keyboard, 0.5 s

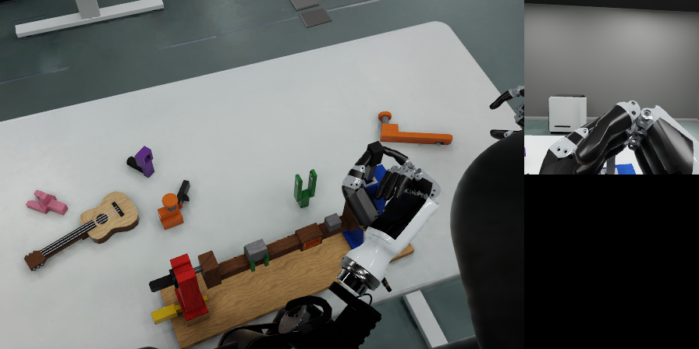R 355 654 568, -98 7 18, 16 -20 97, 39, tips -46 120 180, -50 179 197, -52 124 145, -72 130 134, -91 136 124. L 152 593 458, -28 -22 93, 96 -3 28, 16, tips 52 116 185, 55 170 196, 55 125 144, 76 130 135, 96 133 126. Camera 858, 0 82 58, 100 0 0

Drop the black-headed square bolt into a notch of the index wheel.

R> z5 L> f9 x16
